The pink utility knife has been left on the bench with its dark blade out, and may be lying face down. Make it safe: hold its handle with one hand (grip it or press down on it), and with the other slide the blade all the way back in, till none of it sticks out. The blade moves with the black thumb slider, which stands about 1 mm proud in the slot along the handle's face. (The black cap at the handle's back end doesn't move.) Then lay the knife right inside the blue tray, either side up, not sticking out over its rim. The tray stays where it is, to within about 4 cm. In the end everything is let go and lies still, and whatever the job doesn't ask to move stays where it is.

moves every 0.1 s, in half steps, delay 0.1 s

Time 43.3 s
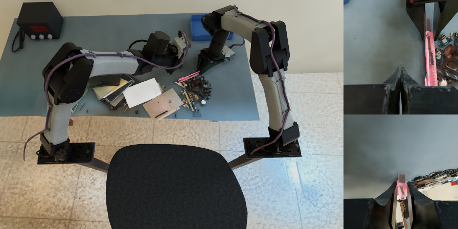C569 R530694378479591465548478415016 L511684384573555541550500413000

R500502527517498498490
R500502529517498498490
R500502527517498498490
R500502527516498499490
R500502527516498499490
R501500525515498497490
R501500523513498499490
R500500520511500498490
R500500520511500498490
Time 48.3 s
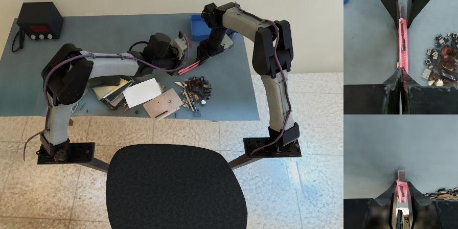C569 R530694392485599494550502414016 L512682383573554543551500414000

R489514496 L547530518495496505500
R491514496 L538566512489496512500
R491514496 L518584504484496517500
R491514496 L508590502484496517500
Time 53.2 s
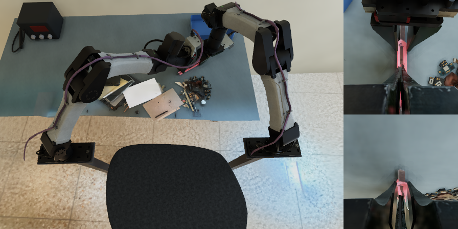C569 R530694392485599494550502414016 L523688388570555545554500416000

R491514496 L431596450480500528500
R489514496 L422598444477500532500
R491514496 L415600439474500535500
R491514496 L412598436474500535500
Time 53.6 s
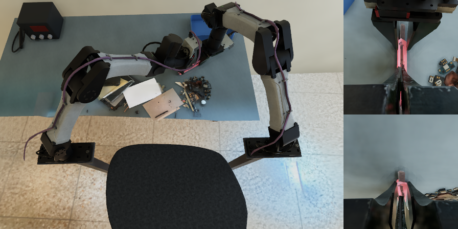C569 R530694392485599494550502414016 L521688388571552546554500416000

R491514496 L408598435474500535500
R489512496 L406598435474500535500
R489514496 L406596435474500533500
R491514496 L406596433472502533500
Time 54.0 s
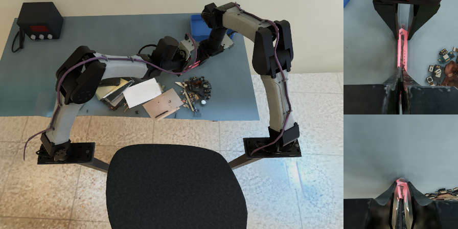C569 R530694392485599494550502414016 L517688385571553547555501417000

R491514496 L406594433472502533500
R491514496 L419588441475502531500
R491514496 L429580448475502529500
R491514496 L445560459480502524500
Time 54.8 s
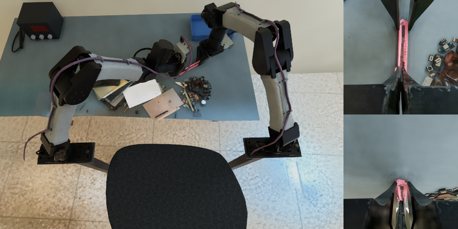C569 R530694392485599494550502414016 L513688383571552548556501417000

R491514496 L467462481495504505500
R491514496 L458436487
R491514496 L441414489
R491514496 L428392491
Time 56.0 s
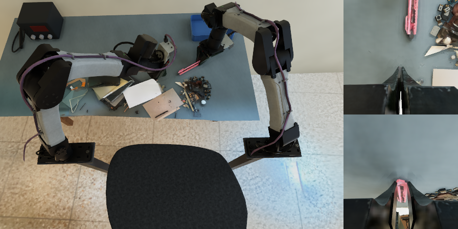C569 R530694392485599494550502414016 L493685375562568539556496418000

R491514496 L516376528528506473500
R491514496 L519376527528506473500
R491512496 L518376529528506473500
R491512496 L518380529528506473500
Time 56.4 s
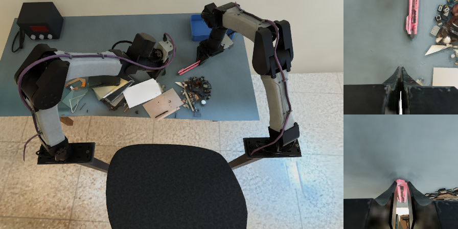C569 R530694392485599494550502414016 L492683375562568539556497417000

R491514496 L519398527525504477500
R491514496 L518422520521502480500
R491512496 L515452514513502486500
R491514496 L510476508508500491500
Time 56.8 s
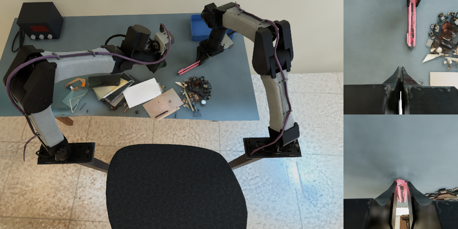C569 R530694392485599494550502414016 L494671378569558544554500416000

R491514496 L505492505
R491512496 L502496502
R491514496
R491514496
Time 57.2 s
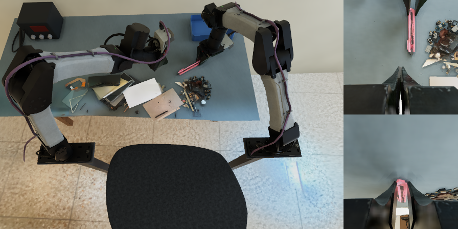C569 R530694392485599494550502414016 L495669379571555545553500415000

R491514496
R491514496
R491512496
R491512496
R492496498
R494480501
R497454505
R498426510
R502394511499498506490
R512382503495498503490
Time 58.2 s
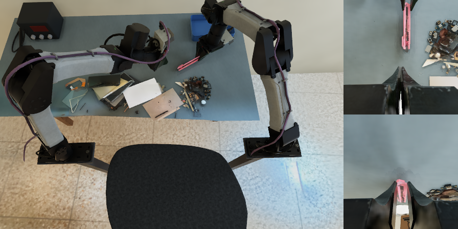C569 R529688396484599500550508414016 L495669379571555545553500415000

R530388511502498500490
R549402521509500498490
R562424536519500496490
R566432555529500498490
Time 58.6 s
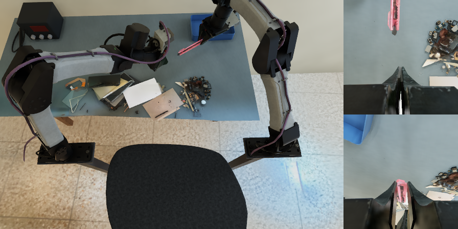C569 R531671404484598511549518415016 L495669379571555545553500415000

R565430578543502499490
R564412602561502503490
R559404613566502506490
R553398622570502509490
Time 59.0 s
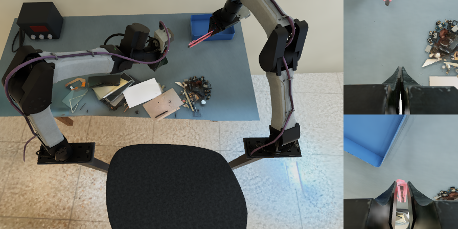C569 R543670415490596526547528416016 L495669379571555545553500415000

R546418620559500511490
R540444607545498508490
R531462591533494507490
R524482579523492507490
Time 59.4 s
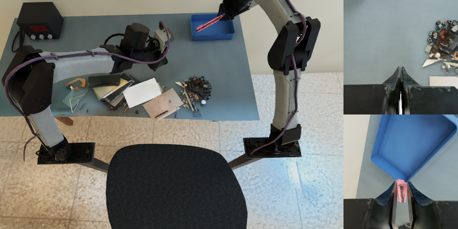C569 R553664431491587549543547423016 L495669379571555545553500415000

R513498562513492507490
R508502547509492508490
R498490526507490508490
R494480509505490507490
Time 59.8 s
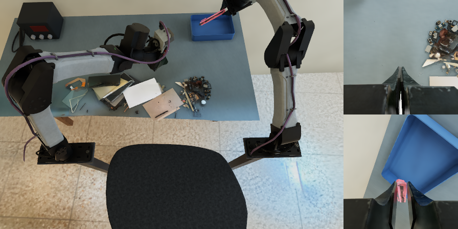C569 R557667441492584554543552426016 L495669379571555545553500415000

R491474504504490509490
R489474502504490509490
R489478502502490509490
R490478500502490509490
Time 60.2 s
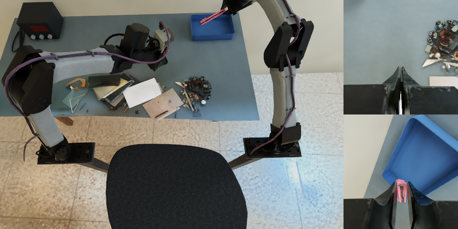C569 R557666442492583555543552427016 L495669379571555545553500415000

R492482500500492508490
R493494494498494508490
R491498494499494506490
R493502494
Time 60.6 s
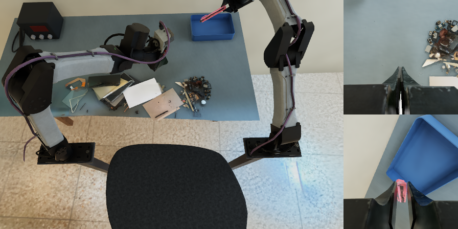C569 R557664443489582556544555429016 L495669379571555545553500415000

R495504495
hold
hold
R499488504
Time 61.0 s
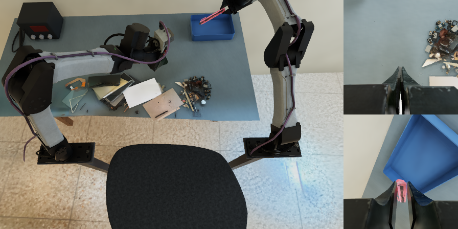C569 R556666442487583553545553428016 L495669379571555545553500415000

R499482506
R499482506
R499490512506506499490
R500498520506512499490
R500514529506520499490
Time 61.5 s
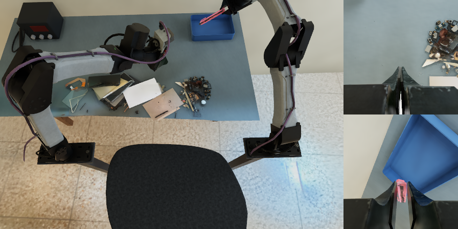C569 R556666442487583554545554428016 L495669379571555545553500415000

R498528536504526499490
R501548543503530497490
R502568547501530494490
R499582534497524493490
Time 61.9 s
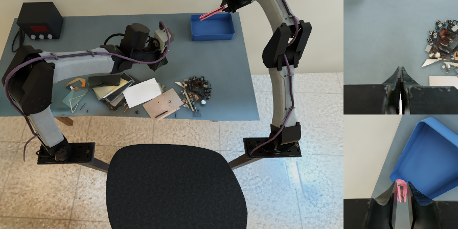C569 R557667447490581557538556427016 L495669379571555545553500415000

R495580523495518493490
R497556516497514495490
R497548516497510495490
R497544516499508496490
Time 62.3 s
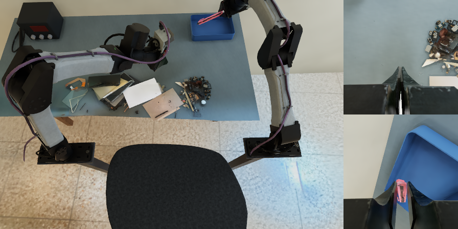C569 R557676449495583555534554423016 L495669379571555545553500415000

R497548512497508495490
R500556500491508494490
R500558500491508492490
R500556500491508492490
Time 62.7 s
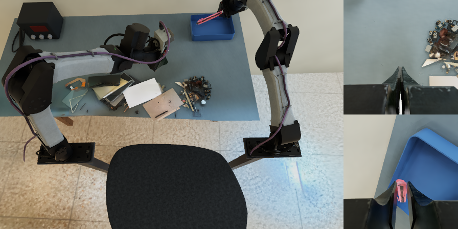C569 R556678451494583556534555423016 L495669379571555545553500415000

R501548496491508492490
R499546494491508494490
R500548492491508494490
R500546492491506494490
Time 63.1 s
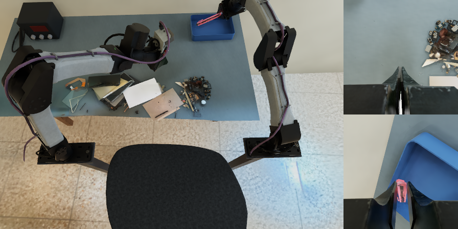C569 R556681452495583556534554423016 L495669379571555545553500415000

R500546490491506494490
R500544492491506494490
R500542492491506494490
R499532496495506495490
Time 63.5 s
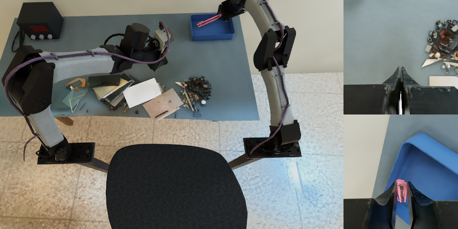C569 R556683451495584555534553422016 L495669379571555545553500415000

R499534494493506494490
R499532494493506494490
R497530493493504494490
R498520491495502497490
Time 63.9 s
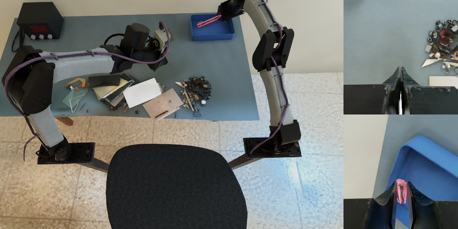C569 R557684452497584555532553421016 L495669379571555545553500415000

R498516489495500497490
R497514487495498497490
R494508489495496497490
R494502489497496497490
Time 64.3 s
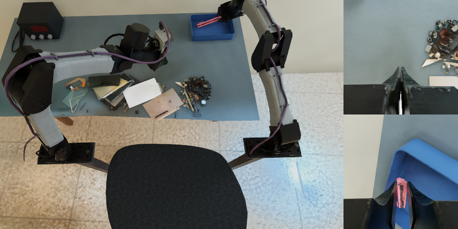C569 R557687452500584554530552420016 L495669379571555545553500415000

R494498490
hold
R505488503
R507484504
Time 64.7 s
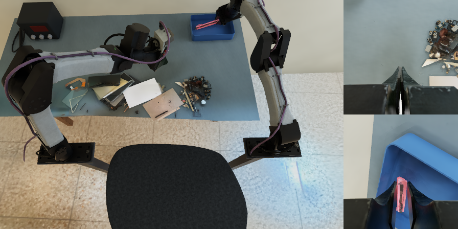C569 R556689450500586552532549419016 L495669379571555545553500415000

R505484503
R505484503
R505482503
R505482503
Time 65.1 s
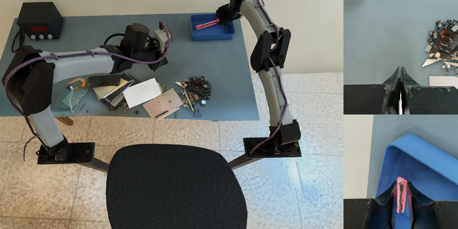C569 R556689450500586552532549419016 L495669379571555545553500415000

R505480503502498500514
R503478503502500502510
R501474504503500503508
R498484508
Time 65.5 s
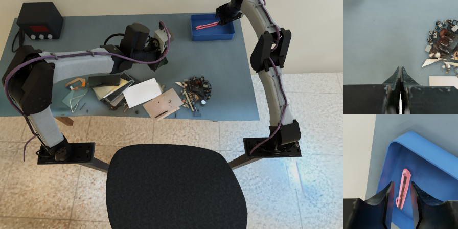C569 R556686449500586552535549420026 L495669379571555545553500415000

R497490503
R499480506503504505500
R499464504507504506500
R498460500505504505500
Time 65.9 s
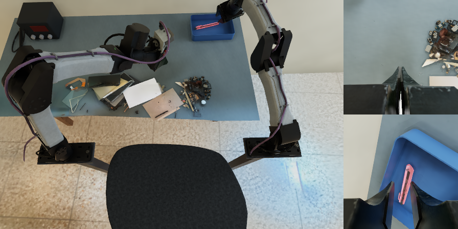C569 R556683449500585552536549420025 L495669379571555545553500415000

R503438486505504505500
R504406482509504506500
R506388471511504506500
R507382469513504507500
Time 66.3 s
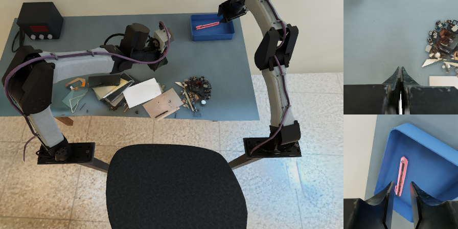C569 R557677444500587550536546419025 L495669379571555545553500415000

R508402461509504506500
R508416465507504506500
R506442473503504505500
R505460477501504504500
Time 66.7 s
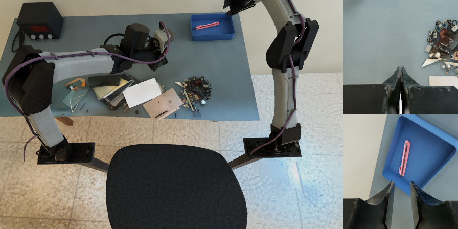C569 R559660437500585553536549421025 L495669379571555545553500415000

R503482486499504504500
R502494492499504504500
R500496502501504504500
R499496504501504504500
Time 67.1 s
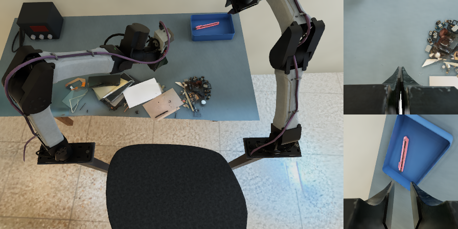C569 R559658434500585552536548420025 L495669379571555545553500416000

R499492506503504505500
R498492508503504507500
R498492508503504507500
R498492508503504505500
R498492508503504505500
R498492508503504505500
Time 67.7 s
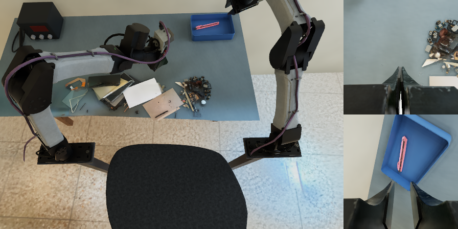C569 R559658433500586551536548420025 L495669379571555545553500416000

R498492508503504505500
R499492506
R501492506
R501494506
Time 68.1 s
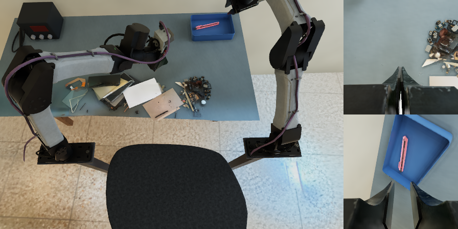C569 R559658434500586551533549419025 L495669379571555545553500416000

R501494506
R499496504
hold
hold
